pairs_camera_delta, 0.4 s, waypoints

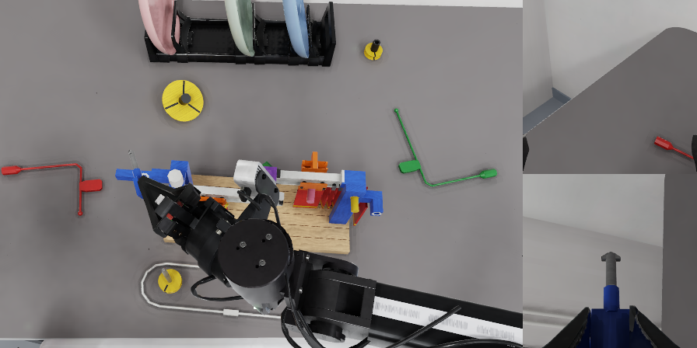R -126 18 544, -75 -52 41, 26 34 90, 21. L -448 84 579, -55 -53 64, 80 -56 23, 85. Camera 853, 4 -42 -91

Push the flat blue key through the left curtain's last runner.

R: position x=-39 y=+20 z=+23 rotation rx=-6.3 ry=+1.2 rz=+7.0 grip=-21 | L: position x=+0 y=+0 z=+0 rotation rx=+0.0 ry=+0.0 rz=+0.1 grip=+1
